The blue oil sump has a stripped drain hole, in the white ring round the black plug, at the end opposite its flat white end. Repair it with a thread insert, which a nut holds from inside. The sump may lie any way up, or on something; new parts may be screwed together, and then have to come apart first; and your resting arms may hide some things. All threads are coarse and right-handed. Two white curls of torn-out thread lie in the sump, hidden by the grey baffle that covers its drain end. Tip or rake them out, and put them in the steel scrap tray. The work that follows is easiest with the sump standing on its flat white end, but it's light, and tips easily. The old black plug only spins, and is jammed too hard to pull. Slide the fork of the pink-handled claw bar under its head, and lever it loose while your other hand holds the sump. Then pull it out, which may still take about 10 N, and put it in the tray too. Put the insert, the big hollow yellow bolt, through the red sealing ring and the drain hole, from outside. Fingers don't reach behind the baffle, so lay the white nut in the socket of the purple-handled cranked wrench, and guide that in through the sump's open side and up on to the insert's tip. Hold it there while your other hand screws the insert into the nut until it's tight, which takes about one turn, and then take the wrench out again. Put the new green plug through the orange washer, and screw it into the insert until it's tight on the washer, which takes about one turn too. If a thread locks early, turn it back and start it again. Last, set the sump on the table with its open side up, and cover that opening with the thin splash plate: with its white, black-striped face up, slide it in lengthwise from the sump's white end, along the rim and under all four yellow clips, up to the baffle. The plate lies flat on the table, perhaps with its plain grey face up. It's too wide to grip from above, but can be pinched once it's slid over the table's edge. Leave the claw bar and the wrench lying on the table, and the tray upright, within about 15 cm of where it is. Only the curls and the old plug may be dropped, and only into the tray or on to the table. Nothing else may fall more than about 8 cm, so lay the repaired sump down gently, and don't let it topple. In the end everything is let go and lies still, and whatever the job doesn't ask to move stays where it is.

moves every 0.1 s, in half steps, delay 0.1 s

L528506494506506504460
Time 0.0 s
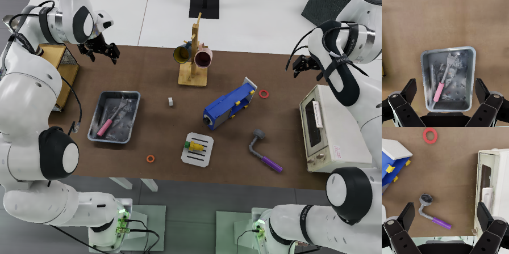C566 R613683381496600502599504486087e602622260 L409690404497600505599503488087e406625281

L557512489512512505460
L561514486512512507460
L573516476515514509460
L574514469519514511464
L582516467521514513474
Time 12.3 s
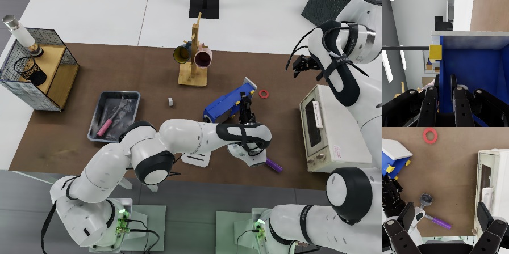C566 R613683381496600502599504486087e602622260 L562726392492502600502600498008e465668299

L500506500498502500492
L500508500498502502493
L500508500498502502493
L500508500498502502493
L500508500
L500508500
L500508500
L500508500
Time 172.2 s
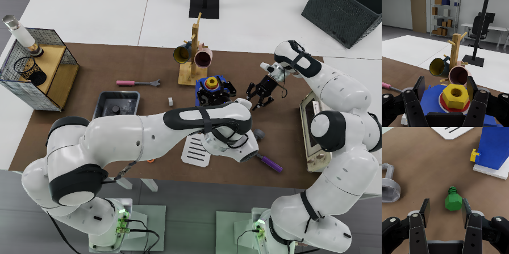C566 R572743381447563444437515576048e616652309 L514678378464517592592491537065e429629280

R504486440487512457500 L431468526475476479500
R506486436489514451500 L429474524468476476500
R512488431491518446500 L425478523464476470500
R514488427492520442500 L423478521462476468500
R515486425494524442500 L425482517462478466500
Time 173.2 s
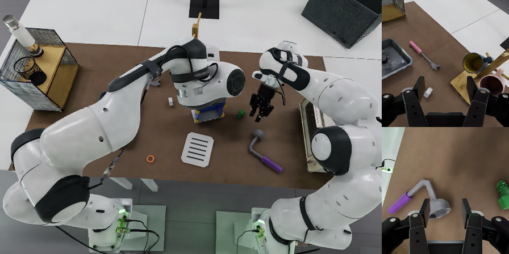C566 R575736359478579443476552582048e604633289 L486672386456566561568480571065e421624270

R533496418509532447500 L438514508462488462500
R535500416513532447500 L440518506464490460500
R537504416515534449500 L444524505464492460500
R539506413517536449500 L446526505463492458500
R539510411519538453500 L450532505463494458500
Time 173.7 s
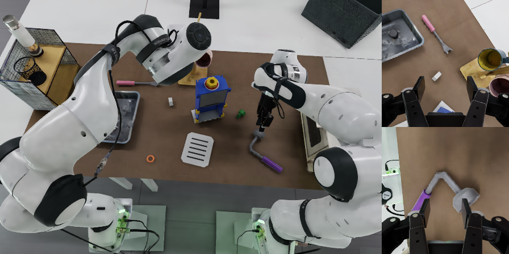C566 R580735346493586449507551585048e598625272 L474675387472588539554481582065e417623268

R541514411521538453500 L456536503465496458500
R541522409523540457500 L462542504467496456500
R538528408525540456500 L466546504469496454500
R538534404528540458500 L472552504471498452500
R538540404528540460500 L478556505473498452500
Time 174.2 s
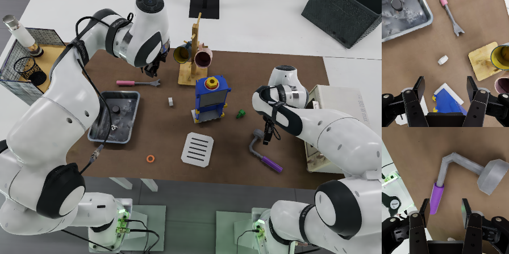C566 R586738332505591458539537584048e593622253 L466680389498598518544485589065e414623269

R537552410526536466500 L486558507477498453500
R535564418524530470500 L492558508481496455500
R528556438519522479500 L498550506486498465500
R520538461513514487500 L505556512488496461500
R511518481509508491500 L509562515487494457500
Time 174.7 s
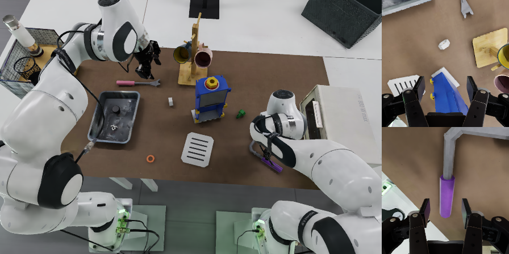C566 R591747318513593466557521579048e589622238 L464688391524597507535485592065e411623271

R506506496508506496500 L509576521487490451500
R500502502508504496500 L508588526487486451500
R500502502506504498500 L508598528489482453500
R500504500506504498500e508500492 L510604527489480455500
L509582517494484466500
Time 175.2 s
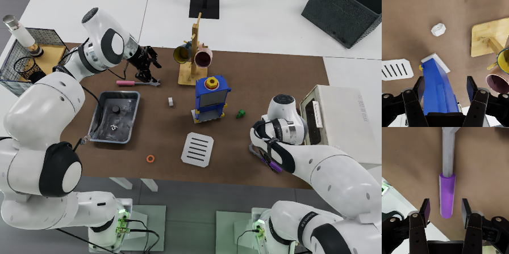C566 R592748318513594468559519579048e588623236 L465701396552585504519484597065e409624276

L505584512494484472500
L502586508495482476500
R504498502 L500592506495480476500
L496602500493478480500
L494608492491480483500
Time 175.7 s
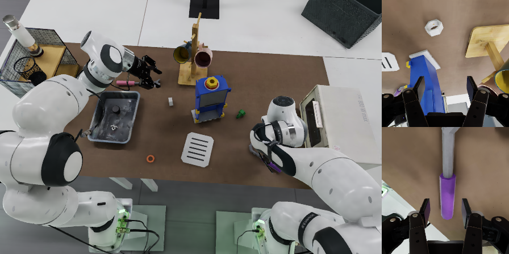C566 R592748317514594469560517578048e589623234 L465715398565576508503487599065e408625281

L491612489489480487500
L493588488493486490500
L493586484492486492500
L493586480492486494500
L493588476492486494500
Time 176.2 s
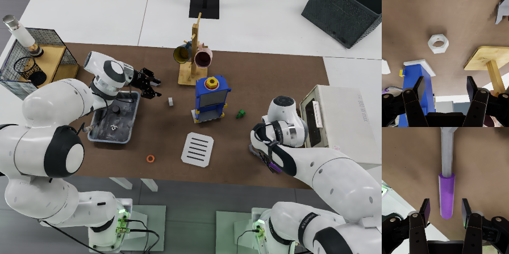C566 R592748317514594469560517578048e589623234 L464731397568572511490494599065e408626286

L493582476494488496500
L501574482496492496500
L509562487498494498500
L515554491
L517546491500498500500
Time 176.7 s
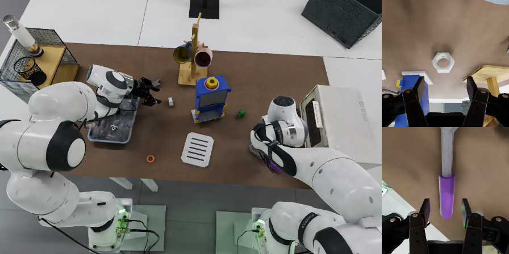C566 R592748317514594469560517578048e589623234 L462742395569571514482499598065e407628289

L517540491
L515536491500500500500
L516534493
L514534493500500500500
L516536493
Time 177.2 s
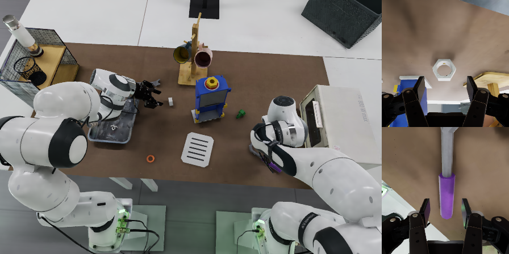C566 R592748318514594469560517578048e589623235 L464747394569571514480500598065e408629292

L514530493
L512524493
L510518493
L510514493
L508512494
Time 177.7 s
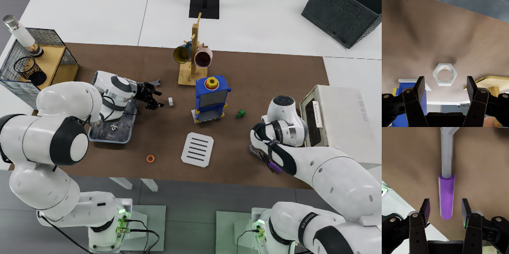C566 R592748318514594469560517578048e589623235 L465749394569571514480500598065e408630293

L506510496
L502506496
hold
hold
hold
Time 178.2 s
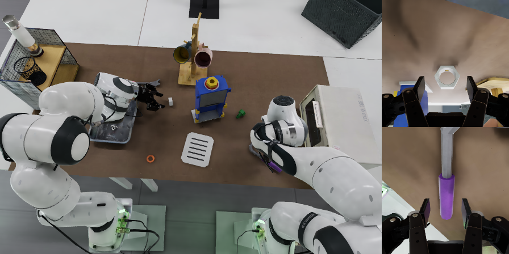C566 R592748318514594469560517578048e589622235 L465751393569571514481499598065e408630294

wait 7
R504514494 L510508501
R505524490498500498500 L520516505
R507534488 L526522506498500498500
R505532490 L522522507
R504532492 L521522511
R504530494 L521520517
R504530496 L521518519
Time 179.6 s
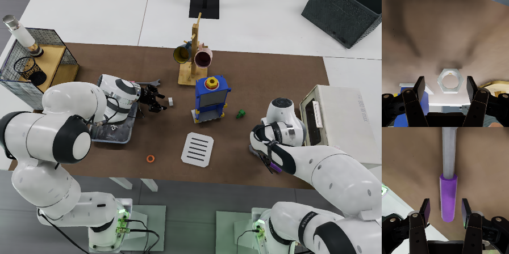C566 R592752316514593467560519578048e590622237 L468754392569571513481501598065e409631296

R504530496 L525518521
R506530494 L525518521
R506530494 L525518523
R504524496 L521514521
R504520498 L517510519
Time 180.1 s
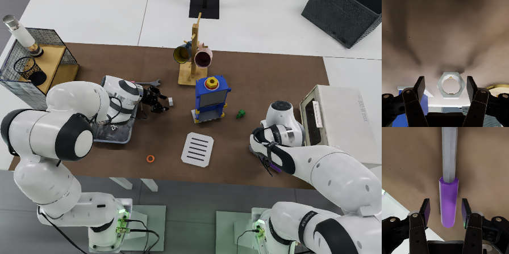C566 R593755314514593467560519578048e590622239 L471756393569571513481501598065e409632298

R502514500 L513506519
R502512502 L511504517
R502512502 L511502517
R502512502 L509502513
R502510500 L507504510
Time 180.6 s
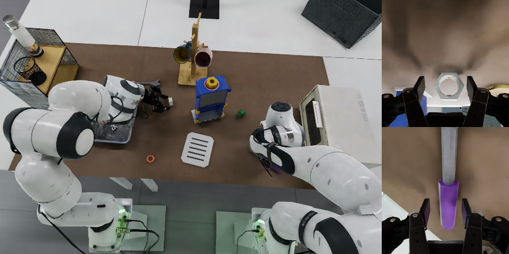C566 R593756315514593467560518578048e590622239 L472756394569571513481500598065e410633299

R504506500 L502502506
hold
hold
L496498498
L496498498
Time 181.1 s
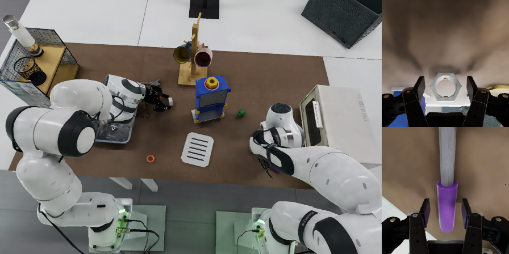C566 R593757315514594468560517578048e590622239 L473757395570570513481501598065e410634301

L498498498
L498498496
L500498496
L500498496
L500498496
L500498496
L498498496
L498498496
L498498496
L498498496
L498498496
L500498496
L500498496
L500498496
R498498500500498500460 L500498496500500500460
R498498500500498500460 L500500496500500500460
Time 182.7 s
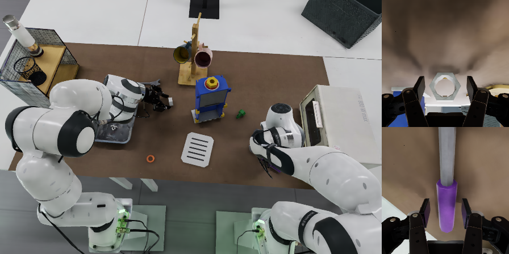C566 R593757315515594468560517578045e590622239 L472757396570570514481500598063e409634301

R498498500500498500460 L500500496500500500460
R500498500500498500466 L500500498500500500460
R500498500498500500474 L500500498500500500460
R500498500498500500474 L500500500500500500460
R500498500498500500474 L500500500500500500460
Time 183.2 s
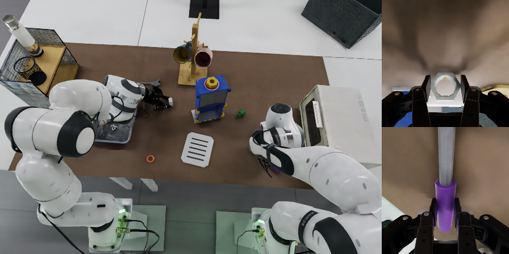C566 R593757315515594468559517579026e589622239 L472757395570571513481500598047e409633300

hold
R500500498
R500500498
hold
R498466498 L500466500
R496432498500500498490 L500432500502502500490
R482422501501496482490 L503412488510514501490
R468424502504492468490 L505408476518526505490
R452448501509488453490 L502426464524534507490
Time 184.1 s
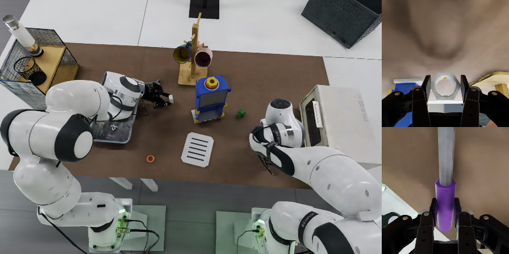C566 R592748316520592467558515580026e588623236 L474747395570570514486495599047e410631295

R444470501511488447490 L499444458530540506490
R442484508517488447490 L499460454533544508490
R443492513521490449490 L499468454533546508490
R441494522527490454490 L499468458535546508490
R437496524530490458490 L502466460535546508490
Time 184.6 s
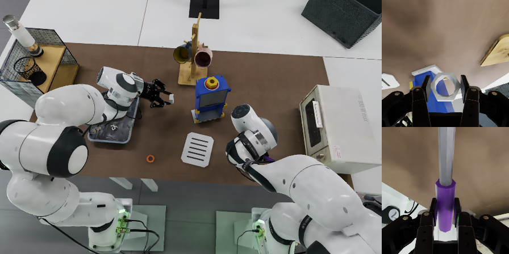C566 R583744317553583481550487586026e584624234 L475738389571570510512474596047e410626285

R433496526534488462490 L502466460535544508490
R429496526538488466490 L502464460535546508490
R424496529542488471490 L503464458534546506490
R422496529545488475490 L503464458534546506490
R417496527547486481490 L504466460536546506490
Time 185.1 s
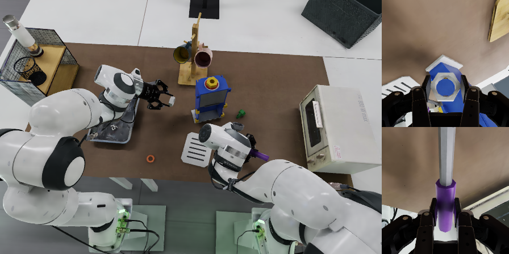C566 R570742323571569508534456583026e581624240 L476731382571570507537454580047e410624278

R415496527547486483490 L504468460536544506490
R411496521547484489490e508498602 L504468460536544506490
R407496520548484493490 L505468458534546506490
R401500512546484499490 L505468458534546506490
R394504504546482503490 L506468460534546506490
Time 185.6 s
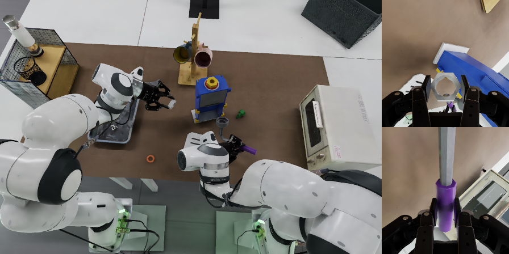C566 R556737329575553539516427567026e580624252 L477725376571570503557439554047e411623271

R390510497543480509490 L506470462534544504490
R387512491541480512490 L506472462534544504490
R415516487529486510490e482534607 L502480470524534503490
R417512485529486510490 L502480470524534503490
R415510487533484510490 L502478470526536502490
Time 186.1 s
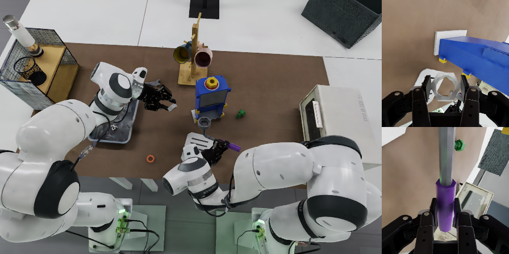C566 R538735329567542562511413547026e579627271 L479721370571570500568431526047e411622264

R433510490526486506490 L501482476522528503490
R435510486524486507490 L502478474524530503490
R435510488524486505490 L502476470526536502490
R451510489518490505490 L504472466530542502490
R467514488510494503490 L504470464532544502490
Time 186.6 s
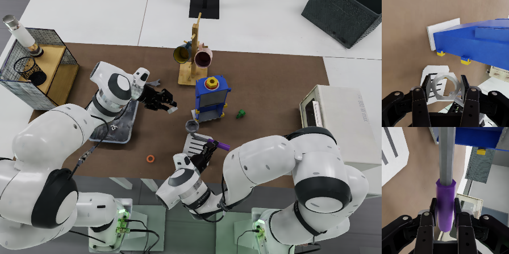C566 R526733329558532575510406532026e574631279 L480717365571570498570429498047e411622260

R485518489 L504470462534544500490
R496516492 L504472462534544500490
R498514492 L502472462534544500490
R497512490 L502472462534544500490
R497510490 L502472462536546500490
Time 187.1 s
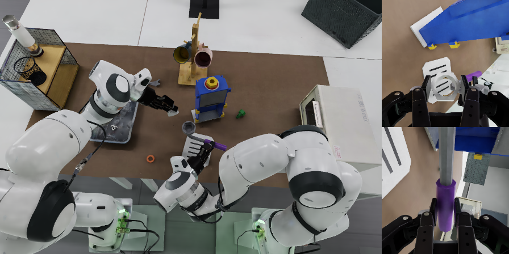C566 R525734329557531576511405530026e572633281 L482712359571570495564433464047e410622254

R498508492 L502472462536546500490
R500504496 L502472462534546498490
L504472462534544498490
L502474462534544498490
L502474462534544498490
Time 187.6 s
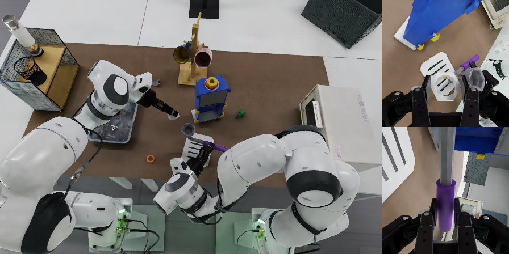C566 R524735328557531576511405530026e571634281 L484707353571570491548444433047e409622248

L502476462534546498490
L502476462534546498490
L502476464534544496490
L502476464534544496490
L502478464534544496490
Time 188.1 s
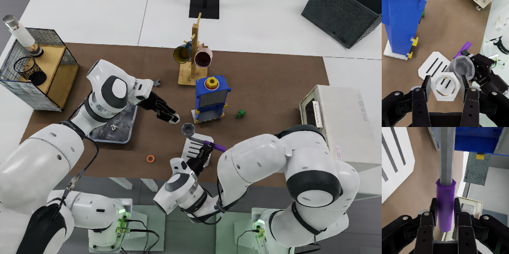C566 R524735328557531576511405530026e571634281 L485702346570570488524461411047e408623243

L502478462534544496490
L502480462534544496490
L502482464534544496490
L502488464532544496490
L500494468528540496490
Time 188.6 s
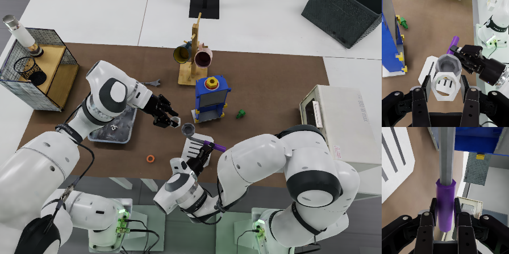C566 R524735328557531576511405530026e571634281 L487698340570570485497482402047e406624238

L498500474522532497490
L497506480518526499490
L497510484514522499490
L497512484514520499490
L499514486512520499490
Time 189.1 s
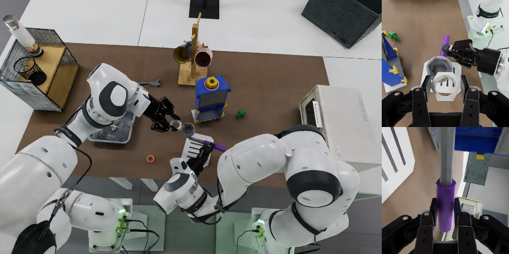C566 R524735328557531576511405530026e571634281 L488699335569570482479496402047e404624236

L497510490510514499490
L498506496506508502490
hold
L498500502
L496500504
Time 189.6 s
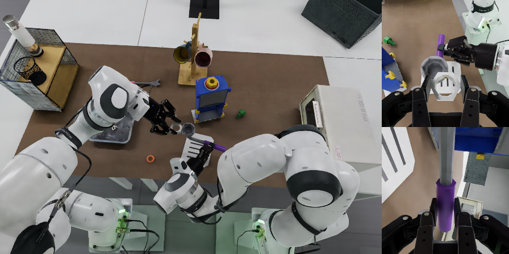C566 R524735328557531576511405530026e571634281 L488701334569570481473500404047e403625236

L496500504
L496500506
L498500506
L500500506
L502500504
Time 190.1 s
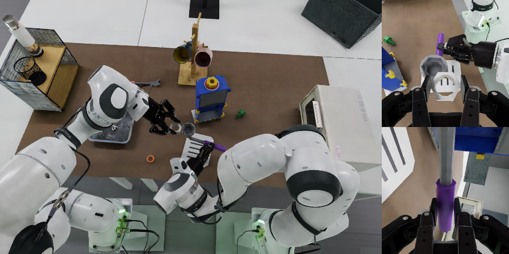C566 R524735328557531576511405530026e571634281 L487701334568571481473501404047e403625236

L504500504
L504500504
L502500502
hold
hold
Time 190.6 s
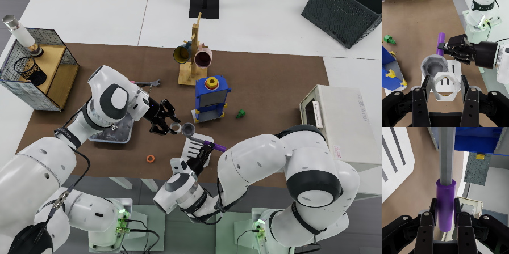C566 R524735328557531576511405530026e571634281 L487701334568571482474500404047e403624236

hold
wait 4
L524500505500504500490
L547502507502508500490
L565504510504512500490
L571506512504512500490
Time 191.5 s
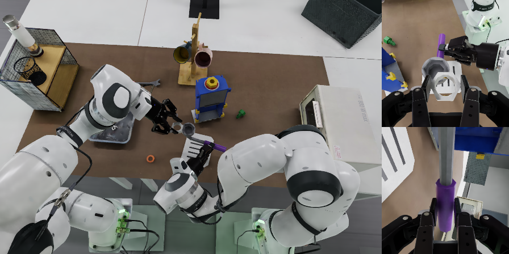C566 R524735328557531576511405530026e571634281 L491701334567572481471501404047e403624239

L563504512504510500490
L547510511502506498490
L533514510
L520518507
L512520505
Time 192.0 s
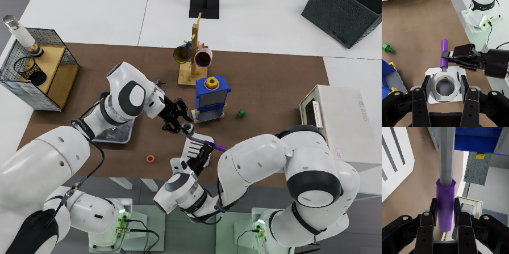C566 R524735328557531576511405530026e571634281 L499703336565573479467501406047e406623245

L510514501
L508512502502502494490
L506514500504502494490
L506516500504502494490
L506520498504502494490
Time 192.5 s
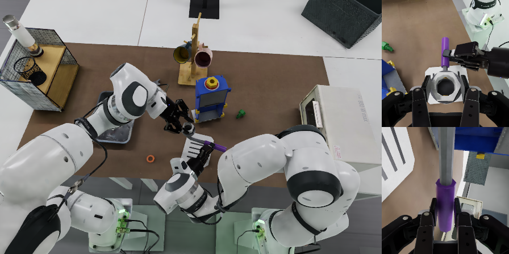C566 R525735328558531576511405531026e571634281 L500705336565573478467501406047e406622247

L504518498504502496490
L502516498
L500514498
L498510498
L498508498504500494490
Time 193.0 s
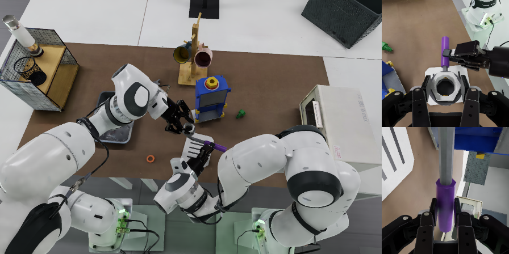C566 R525735328558531576511405530026e571634281 L500707336565573478467501406047e407622248

L500506498
hold
hold
R496500500 L498498498
R494500500 L496498498
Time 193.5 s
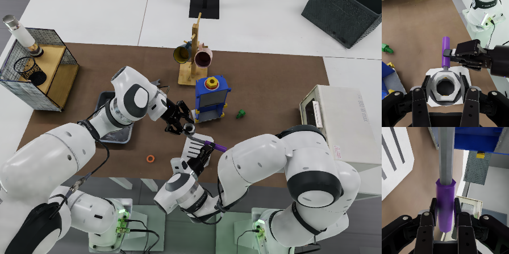C566 R525735328558531576511405531026e571634281 L501708336567571479467503406047e407622248

R494500500 L496498498
R496500500
R496500500
hold
hold
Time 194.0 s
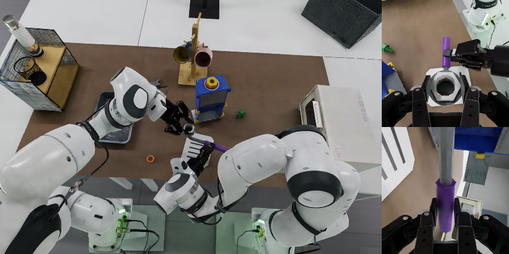C566 R525735328557531576511405531026e571634281 L500708336567572479467503406047e406622247

hold
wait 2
L500500498498500502515
L500500498498502502515
L502500498498502502515
L500500498498500500510
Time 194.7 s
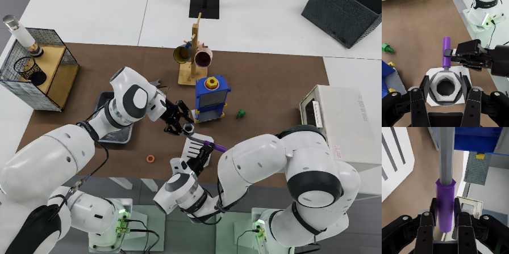C566 R524735328557531576511405531026e571634281 L500708336567572479467503406061e407622247

hold
hold
R502502502
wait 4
L484478505
L471458510
L455436525499496510500
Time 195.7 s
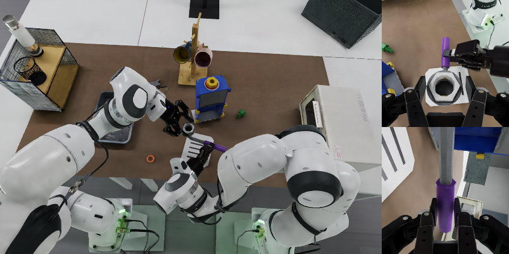C566 R524735328557531576511405530026e571634281 L499707336567571478467502406062e406622247

L450420537499492518500
L464434530501492518500
L474444538499488524500
L480456541498484532500
L481458551496478540500
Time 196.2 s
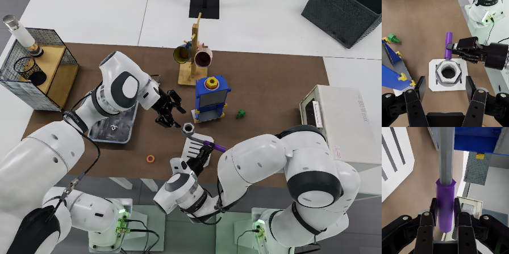C566 R524735328557531576511405530026e571634281 L491697342559579482473497404062e406623245

L483456557497476542500
R504500500498510496490 L486454563497474544500
R510496497493518490490 L488456567497474542500
R514492493489530485490 L488456569499472542500
R519488487483542481490 L490458571499472542500
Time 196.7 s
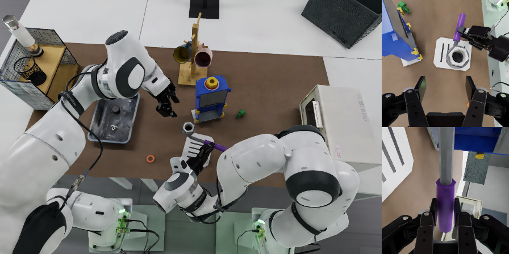C566 R525735329561530574511405530026e570635283 L486689351538592489493492401062e409622249

R519488483479550477490 L490456571501472542500
R519488481475552477490 L490456571502472540500
R519490479472554476490 L492454571504472540500
R517490477471554478490 L492454569504472538500
R511492479475540481490 L501466554504480526500
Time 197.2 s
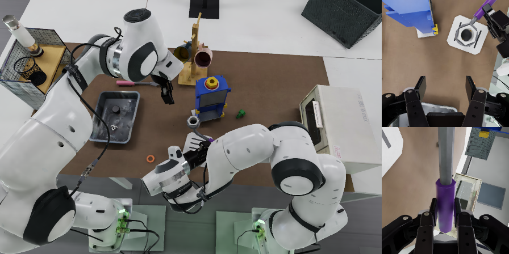C566 R529732328581528552510407535026e565641289 L480682361513599497514495401062e412622258

R509492479475540481490 L505470550503484522500
R511488477475542481490 L503474546503484520500
R509486477479536483490 L504478538503488516500
R509486477477538485490 L510482527500450508500
R511484475473542484490 L513488519498410502500
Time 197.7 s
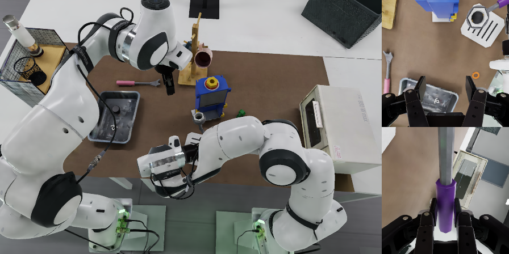C566 R532731327591526532511409541026e561648295 L479678367501600500530500405062e414623266

R515480475471548482490 L511492513498378500500
R513480477469552482490 L511494511500366500500
R507486480475540485490 L513496509500402500500
R503486480475540487490e477544523 L514496507500402500500
R503484478473540488490 L514494507500392500500
